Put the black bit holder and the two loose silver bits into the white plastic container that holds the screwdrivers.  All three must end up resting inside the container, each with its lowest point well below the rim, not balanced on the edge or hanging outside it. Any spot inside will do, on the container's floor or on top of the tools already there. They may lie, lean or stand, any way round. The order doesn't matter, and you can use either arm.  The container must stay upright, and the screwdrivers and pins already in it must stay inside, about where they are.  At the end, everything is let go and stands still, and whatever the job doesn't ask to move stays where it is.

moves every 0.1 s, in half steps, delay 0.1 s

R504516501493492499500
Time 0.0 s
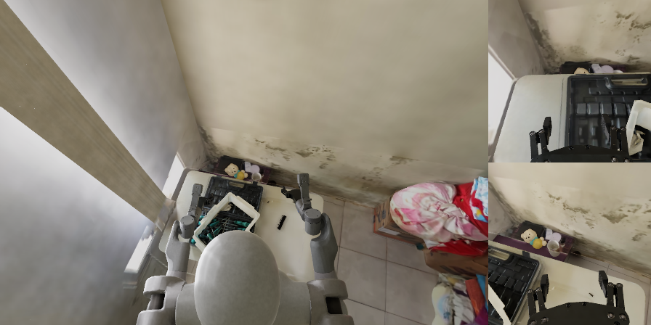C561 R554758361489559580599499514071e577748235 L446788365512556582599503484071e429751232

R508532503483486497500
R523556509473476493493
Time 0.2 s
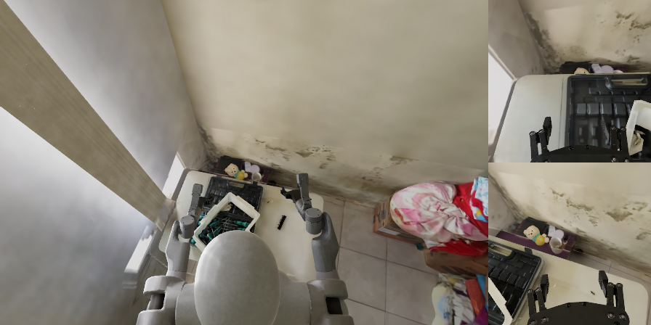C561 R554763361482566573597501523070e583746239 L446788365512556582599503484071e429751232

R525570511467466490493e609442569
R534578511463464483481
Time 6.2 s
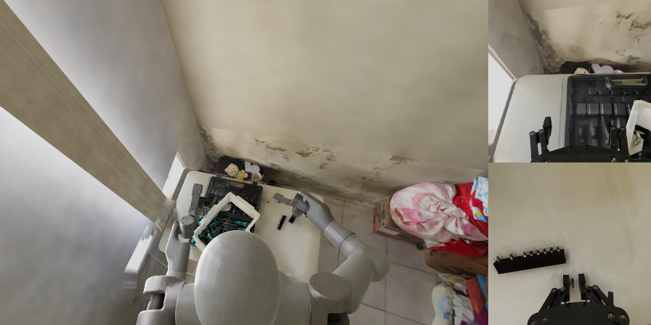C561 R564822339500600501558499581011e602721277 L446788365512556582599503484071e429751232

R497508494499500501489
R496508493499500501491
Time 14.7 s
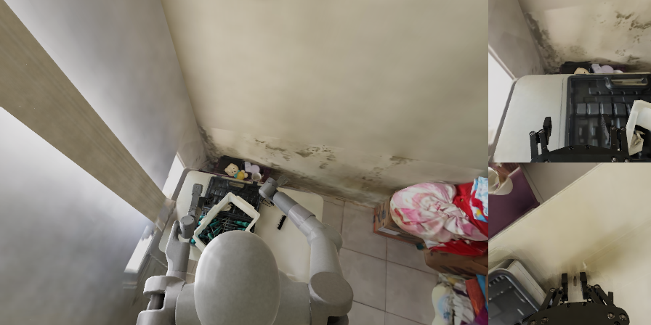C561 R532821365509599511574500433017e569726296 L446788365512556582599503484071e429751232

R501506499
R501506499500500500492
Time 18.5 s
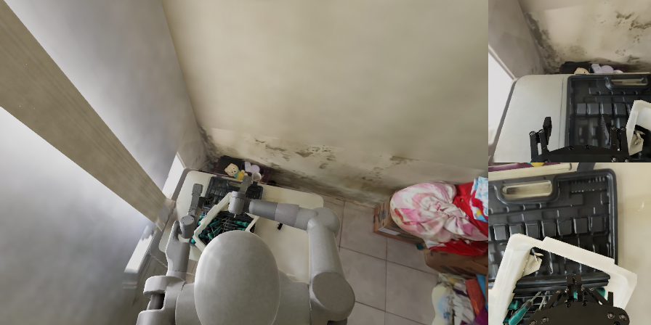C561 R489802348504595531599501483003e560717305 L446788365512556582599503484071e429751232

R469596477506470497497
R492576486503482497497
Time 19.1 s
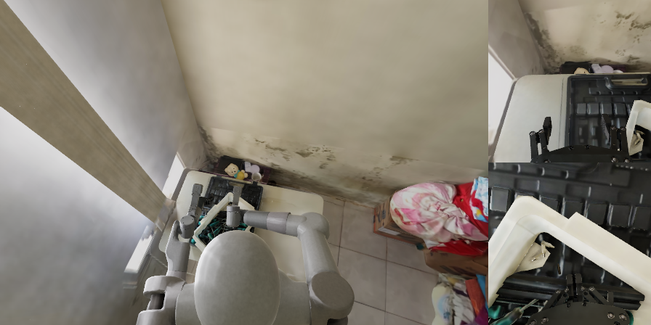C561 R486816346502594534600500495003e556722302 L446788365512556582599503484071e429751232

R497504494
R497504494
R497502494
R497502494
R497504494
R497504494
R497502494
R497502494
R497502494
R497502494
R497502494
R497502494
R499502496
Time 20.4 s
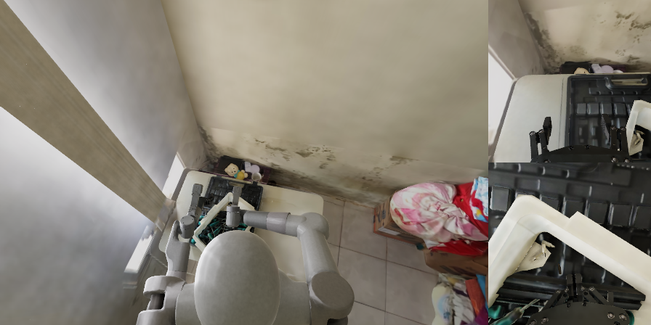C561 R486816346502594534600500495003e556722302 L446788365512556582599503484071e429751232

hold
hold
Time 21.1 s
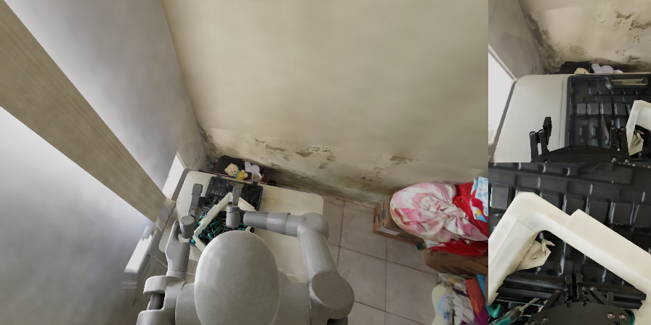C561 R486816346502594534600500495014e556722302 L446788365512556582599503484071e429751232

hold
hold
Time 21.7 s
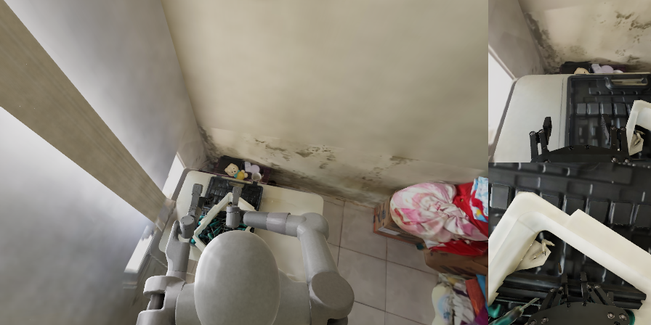C561 R486814344502594533600499495017e557721302 L446788365512556582599503484071e429751232

R517422506499510501500
R530402504499516501500
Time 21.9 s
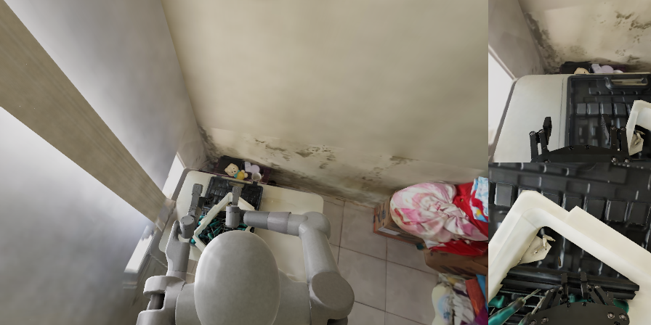C561 R489806344504595532600499491017e560718304 L446788365512556582599503484071e429751232

R557404503500518503506
R575418496497518503506
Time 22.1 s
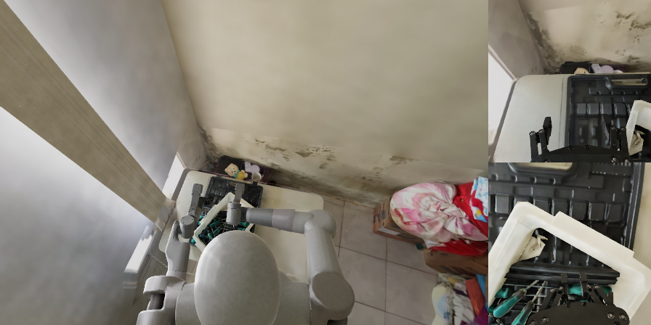C561 R495797343505595530599500485020e568715304 L446788365512556582599503484071e429751232

R598446493499518501510
R605466495499518501507
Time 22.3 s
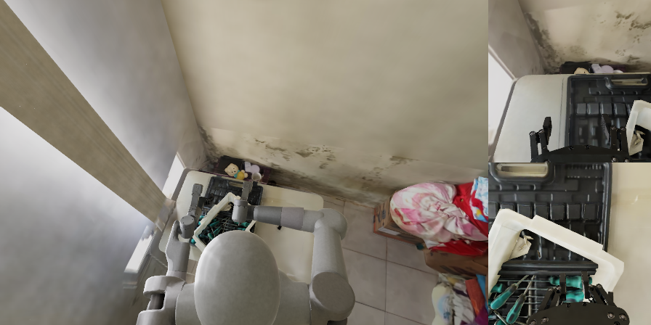C561 R501792342506595530598501480024e574713304 L446788365512556582599503484071e429751232

R616492489497518500510
R616506489497518500507
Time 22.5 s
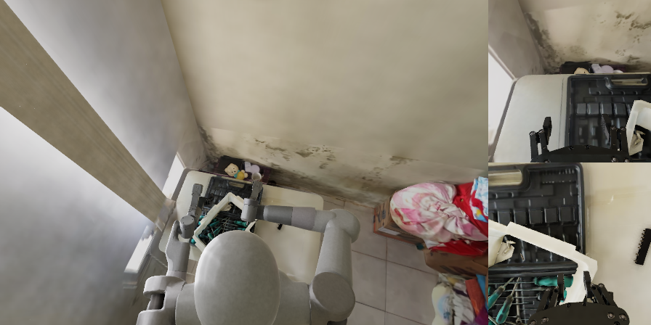C561 R513791341507596528597500474030e583710301 L446788365512556582599503484071e429751232

R613524483496518501510
R609536482496518501507
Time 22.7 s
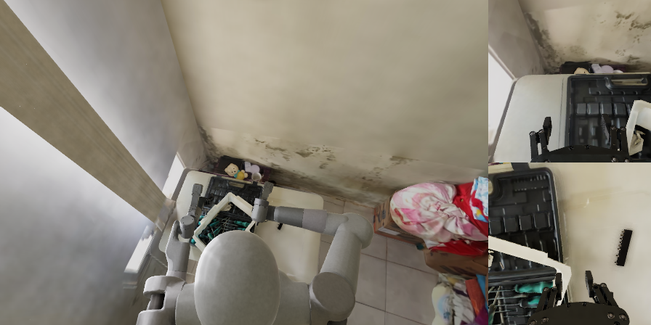C561 R524794339508596526595500468036e592709297 L446788365512556582599503484071e429751232

R605548483496518501505
R602558483496520501500
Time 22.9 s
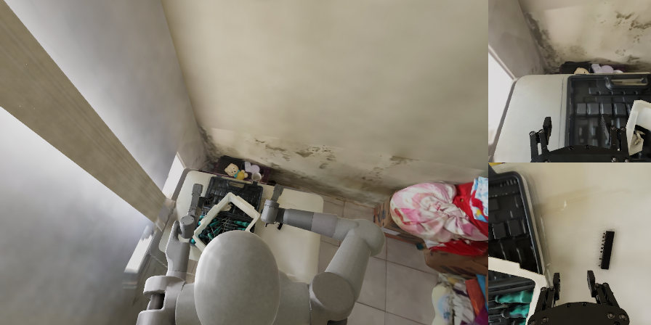C561 R537799337509597524592501461040e600709290 L446788365512556582599503484071e429751232

R586564485497518500500
R569566487497516500500
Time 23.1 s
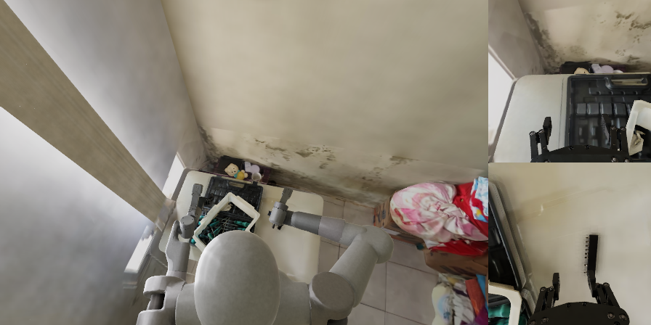C561 R544806336510597523590501456040e603710287 L446788365512556582599503484071e429751232

R541554490497510500500
R525542497
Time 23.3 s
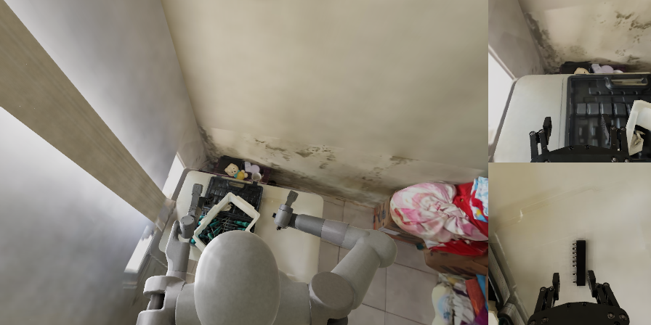C561 R548811335511597522589501454040e603711285 L446788365512556582599503484071e429751232

R510522501
R503508500
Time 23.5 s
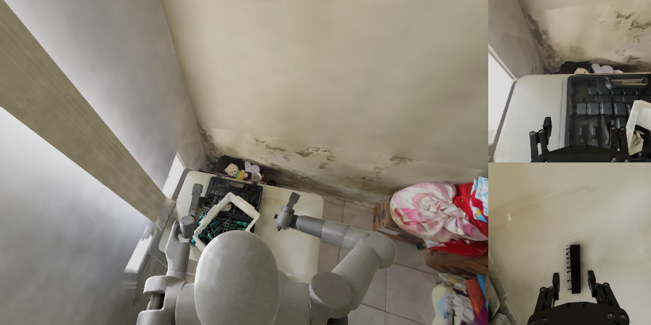C561 R549813335511597522588500453040e603711285 L446788365512556582599503484071e429751232

hold
hold
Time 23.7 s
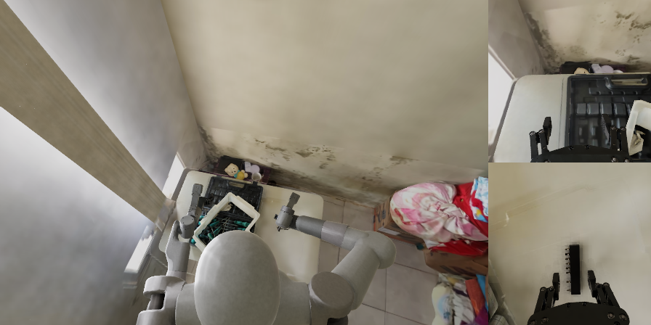C561 R548813335511597522588500453040e603711285 L446788365512556582599503484071e429751232

R503500503
R503500503
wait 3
R504520499
R507540499
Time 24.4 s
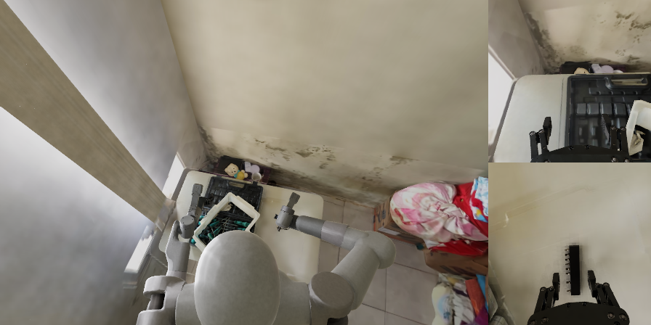C561 R549815336511597522588501453040e602712285 L446788365512556582599503484071e429751232

R506538494
R501524496
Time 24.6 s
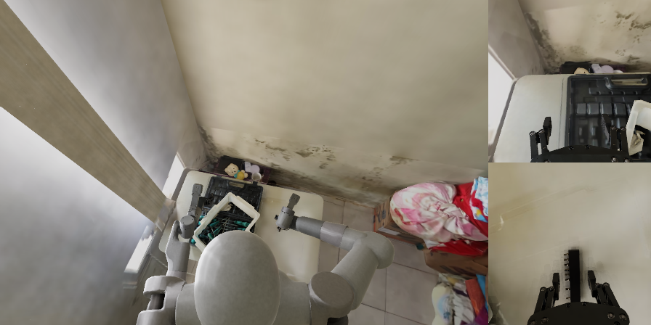C561 R550818335511597522588501453040e602713285 L446788365512556582599503484071e429751232

R500514497499500499491
R500512497499500499491e497516489
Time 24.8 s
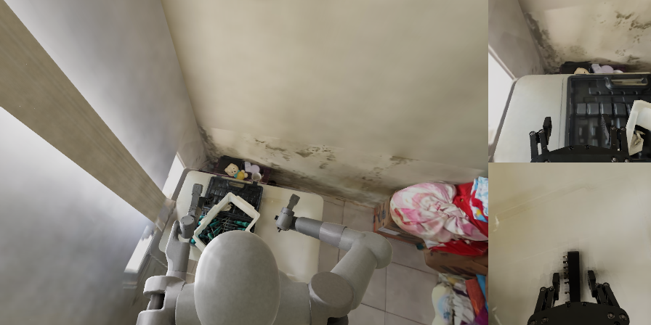C561 R550820335511597522588500453038e601714285 L446788365512556582599503484071e429751232

R500508497500500500483e499516487
R499506496499500501488
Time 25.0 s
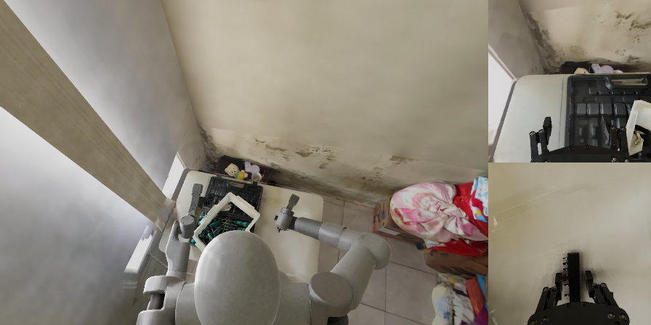C561 R550820335511597522588500453029e601716284 L446788365512556582599503484071e429751232

R500504497499500501472
R500502500500500500477
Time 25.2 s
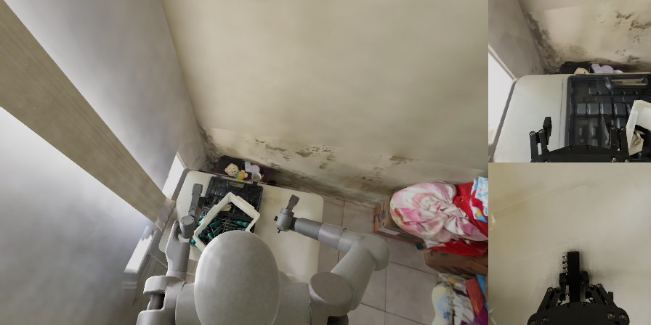C561 R549821335511597521588500453015e601716283 L446788365512556582599503484071e429751232

R501502499500500500486
R501502499500500500486
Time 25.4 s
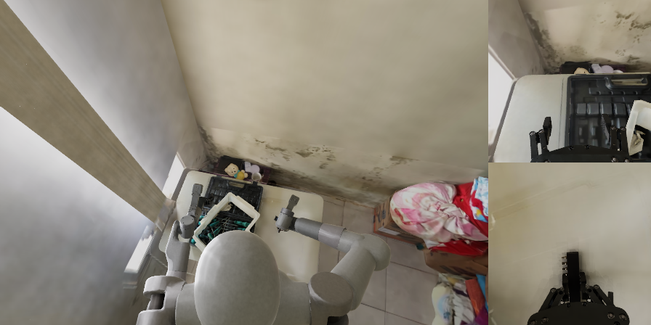C561 R549821335511597521588500453015e601716283 L446788365512556582599503484071e429751232

R501488499500500500486
R501476499
R500438503
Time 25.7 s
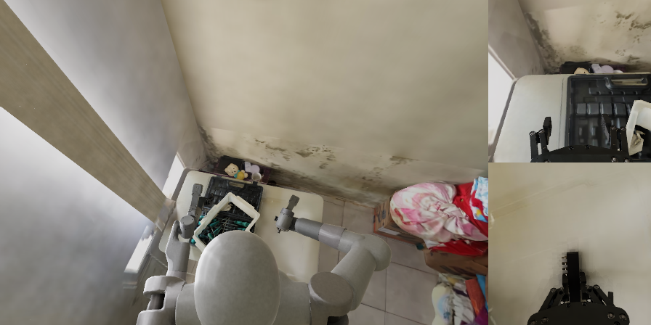C561 R550819334511597521588500453015e602715283 L446788365512556582599503484071e429751232

R499406504
R497434508e518486490
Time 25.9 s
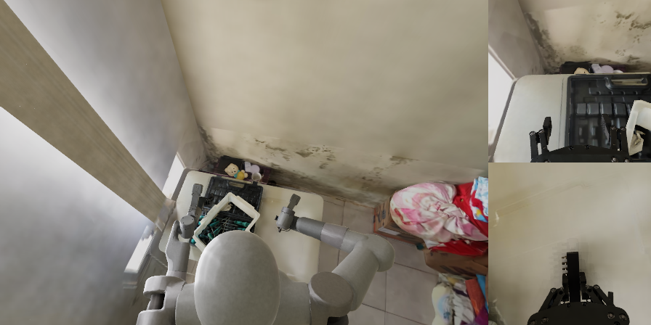C561 R550810334511597520588499453015e604713283 L446788365512556582599503484071e429751232

R499476507e506502492
hold
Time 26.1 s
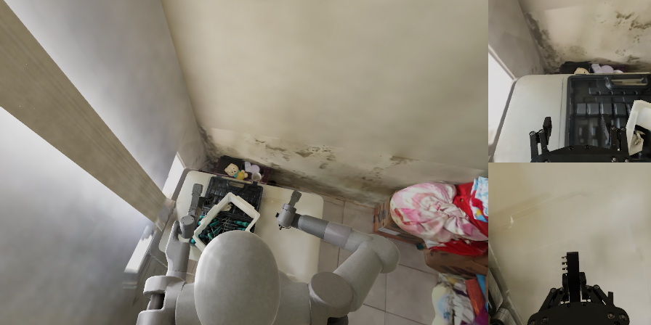C561 R550807335511597522588500453015e605712282 L446788365512556582599503484071e429751232

hold
hold
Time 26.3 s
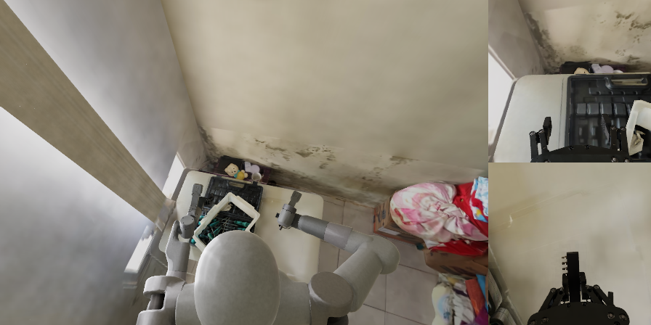C561 R550807335511597522588500453015e605712282 L446788365512556582599503484071e429751232

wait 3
R484482499
R469466497500496500490
R429446500501484501490
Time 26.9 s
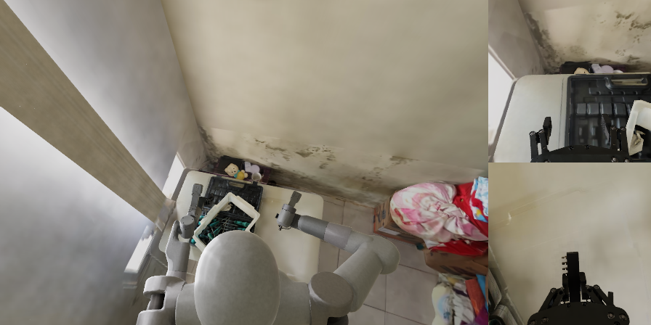C561 R546803333511597521590499455015e604712283 L446788365512556582599503484071e429751232

R407436497501476501490
R387436497503472503490
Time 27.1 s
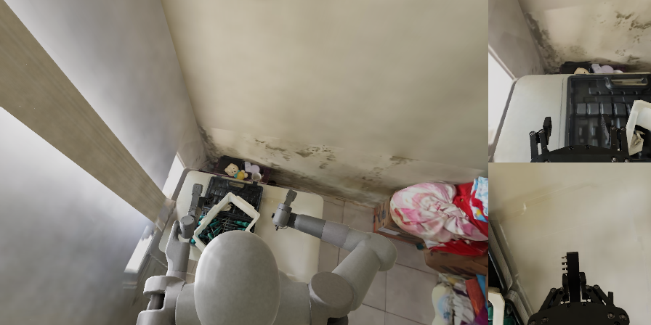C561 R536797333509597522593499464015e601712287 L446788365512556582599503484071e429751232

R387442497501472501490
R381450494501472501490
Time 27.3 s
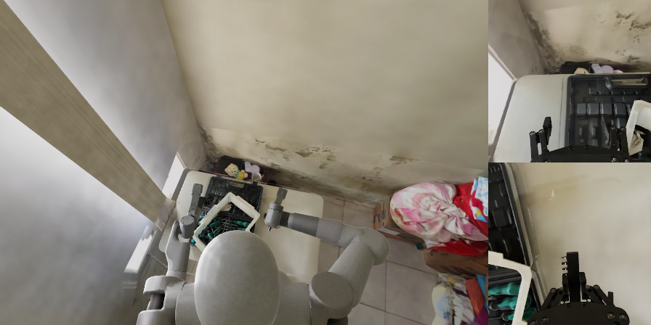C561 R524792331506597522596500473015e595710294 L446788365512556582599503484071e429751232

R385456498503472500490
R384470497503472500490
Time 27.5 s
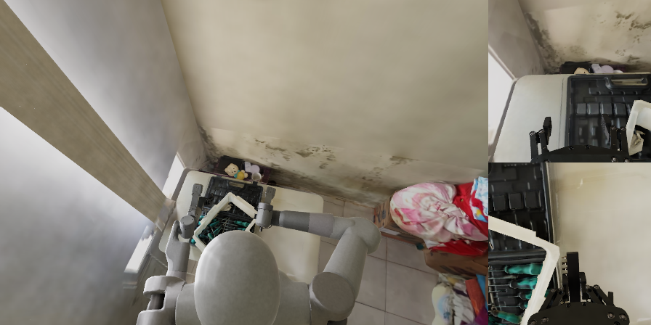C561 R515789330504597522598500480015e589708299 L446788365512556582599503484071e429751232

R383484498504472499490
R385514493503472500490
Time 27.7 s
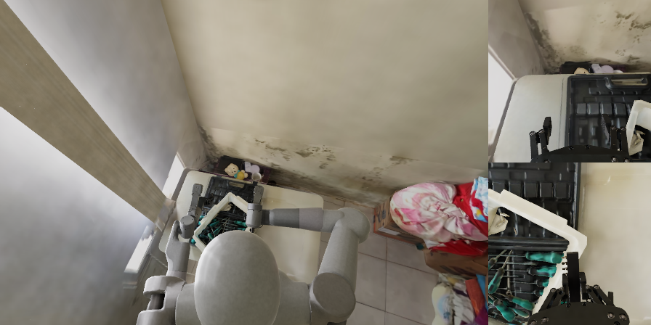C561 R503787330502597523599500490015e580706305 L446788365512556582599503484071e429751232

R390536491501472499490
R414572490499474499490
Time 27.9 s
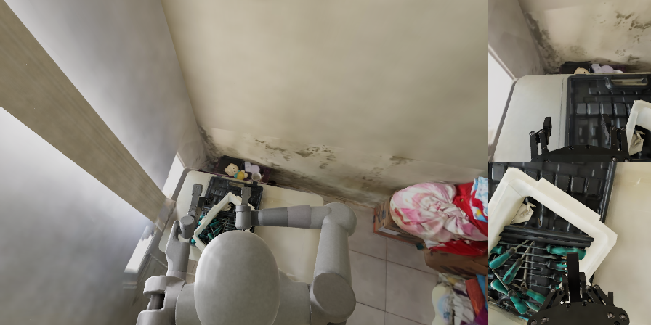C561 R489792329499597524600501503015e568709308 L446788365512556582599503484071e429751232

R429596491500472500490
R465604493500476497490
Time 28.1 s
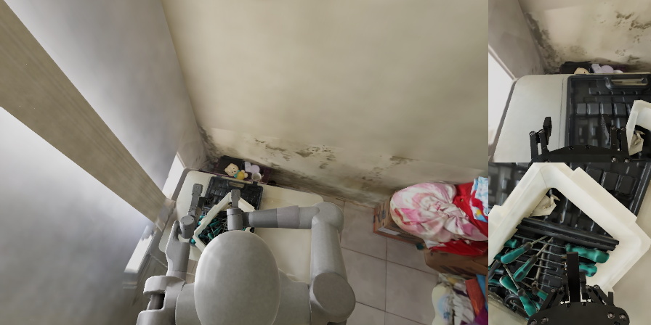C561 R483802329496597524599501513015e562712307 L446788365512556582599503484071e429751232

R480598491499480499490e470550476
R494574497499488499490e486542477
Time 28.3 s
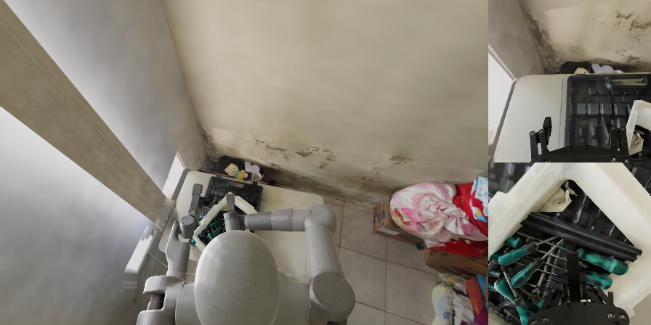C561 R482811328495597524598500520015e559717305 L446788365512556582599503484071e429751232

R499552493
R499524499
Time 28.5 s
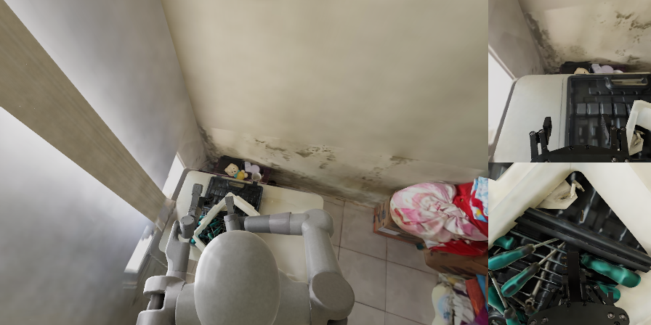C561 R481815328495597523598501520015e559719304 L446788365512556582599503484071e429751232

R501510499
R499502501
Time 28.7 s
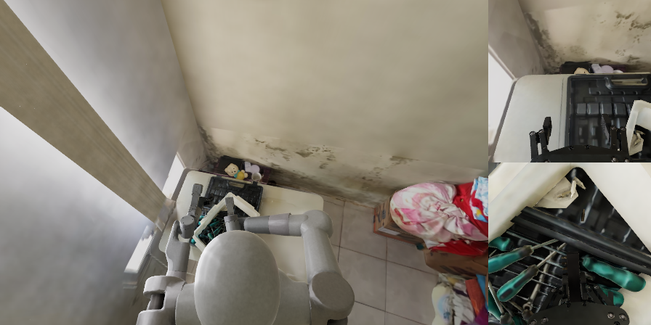C561 R482816328495597523598500520015e558719303 L446788365512556582599503484071e429751232

hold
hold
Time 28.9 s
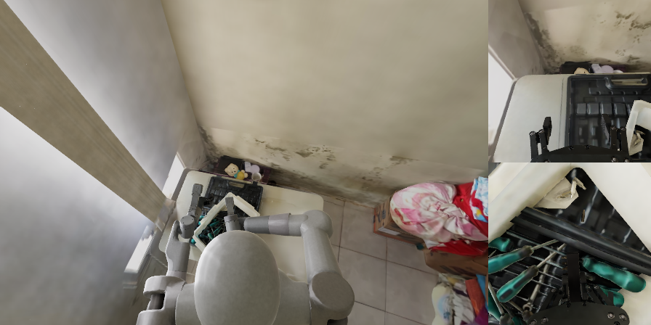C561 R482816328495597523598500520015e558719303 L446788365512556582599503484071e429751232

hold
R499500499500498500517
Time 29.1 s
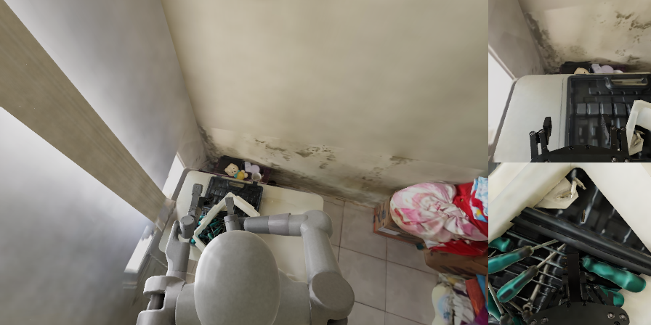C561 R482816328495597523598500520016e558719303 L446788365512556582599503484071e429751232

R499500499500498500517
R499500501500500500514
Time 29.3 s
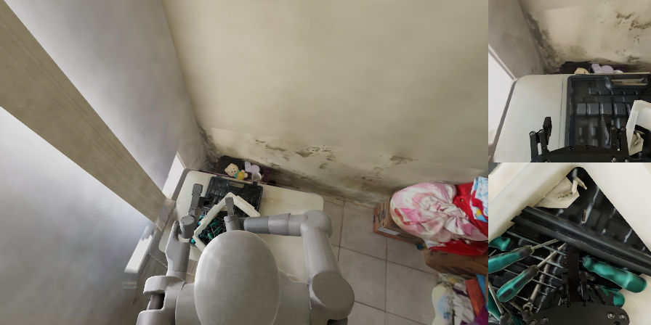C561 R481816328495597523598500521029e558719303 L446788365512556582599503484071e429751232

hold
hold
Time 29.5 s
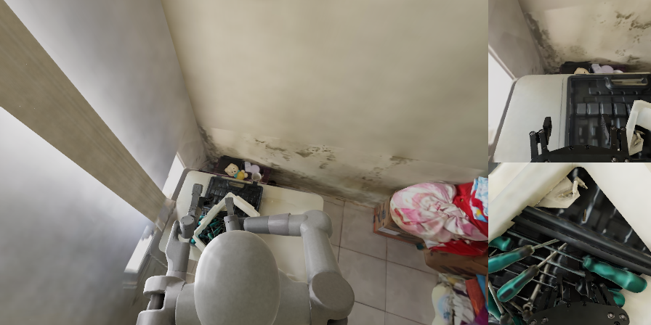C561 R481816328495597523598500521031e558719303 L446788365512556582599503484071e429751232

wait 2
R500478500
R501456499
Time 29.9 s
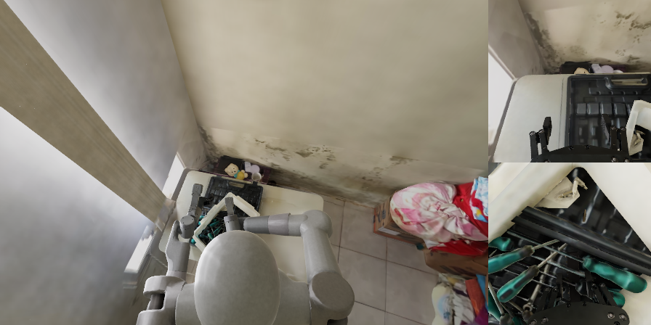C561 R481814327495597523598500521031e559718304 L446788365512556582599503484071e429751232

R507420496
R513398490
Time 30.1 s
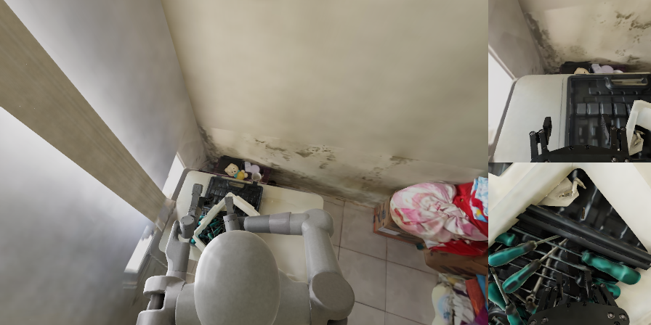C561 R483805326496597522598500521031e562715305 L446788365512556582599503484071e429751232

R513398487
R516410484
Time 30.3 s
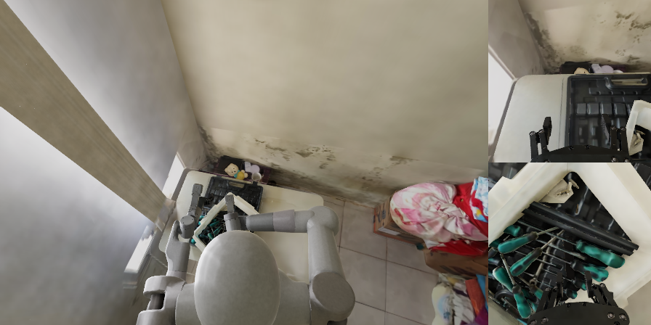C561 R484795324495597522598500521031e565712307 L446788365512556582599503484071e429751232

R514436486
R510456490
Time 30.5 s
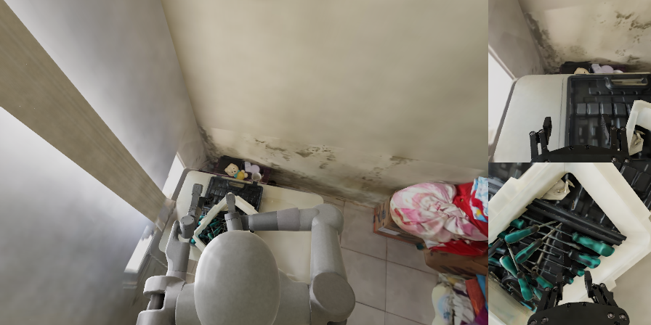C561 R485791323495597523598500521031e567710307 L446788365512556582599503484071e429751232

R507478496
R501492501
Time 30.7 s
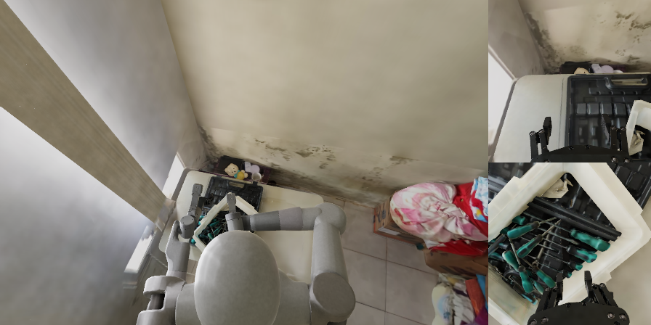C561 R486788322495597523598500521031e568709307 L446788365512556582599503484071e429751232

hold
hold
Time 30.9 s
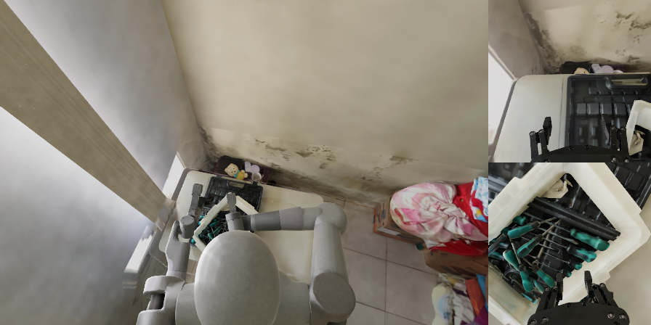C561 R486788322495597523598500521031e568709307 L446788365512556582599503484071e429751232

hold
hold
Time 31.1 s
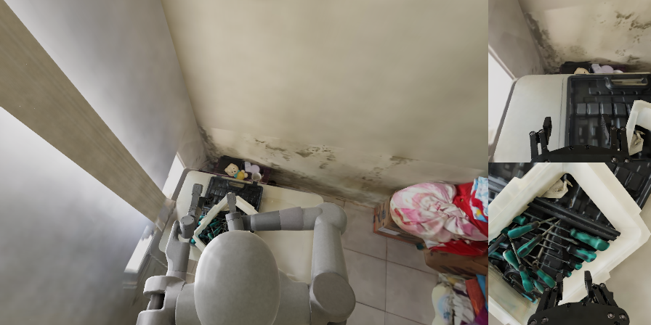C561 R486788322495597523598500521031e568709307 L446788365512556582599503484071e429751232

hold
hold
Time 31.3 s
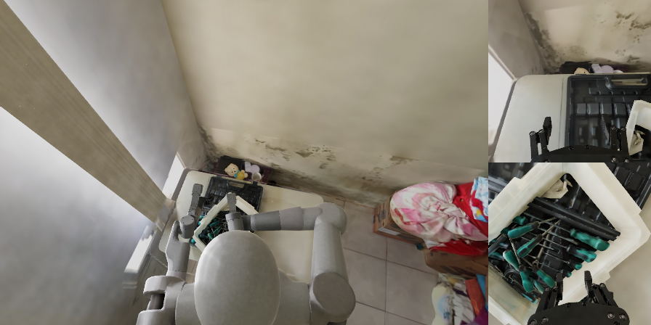C561 R486788322495597523598500521031e568709307 L446788365512556582599503484071e429751232

hold
hold
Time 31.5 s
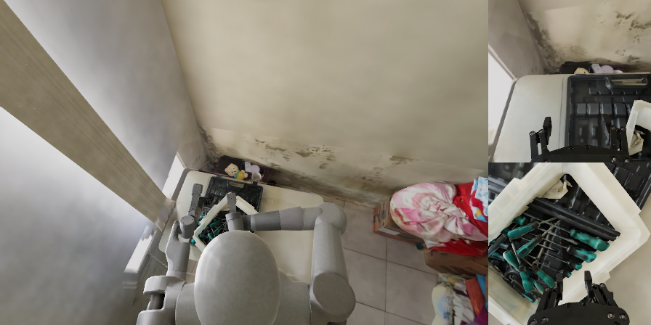C561 R486788322495597523598500521031e568709307 L446788365512556582599503484071e429751232

hold
hold
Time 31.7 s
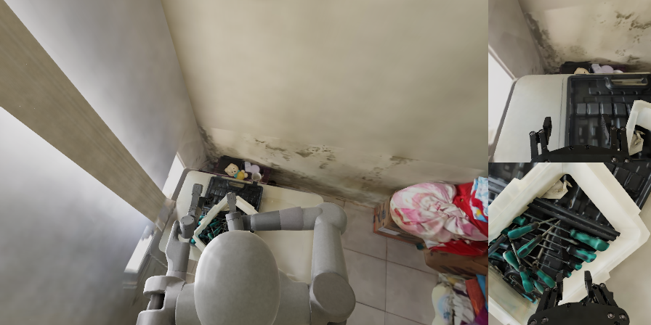C561 R486788322495597523598500521031e568709307 L446788365512556582599503484071e429751232

hold
hold
